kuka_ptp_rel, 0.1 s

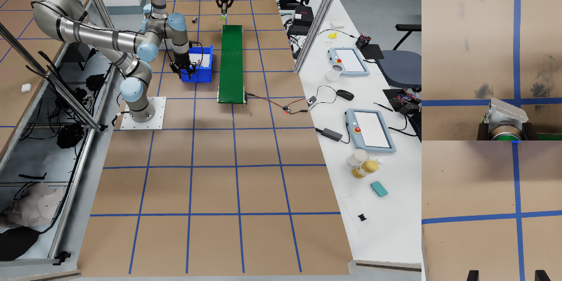R joints 85 -122 132 -101 -91 -91, 274 -269 206, -1 0 -100, 100 -7 -1, 49. L joints -62 -100 -108 -63 88 -61, 521 500 146, 0 0 -100, 100 0 0, 30. Camera 429 -1117 995, -1 49 -87, 100 0 -2

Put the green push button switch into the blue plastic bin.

R: GRIP(49.9)
L: PTP_REL {A1 -2.34, A2 2.24, A3 -1.22, A4 -0.99, A5 0.15, A6 3.29}
L: GRIP(0.3)
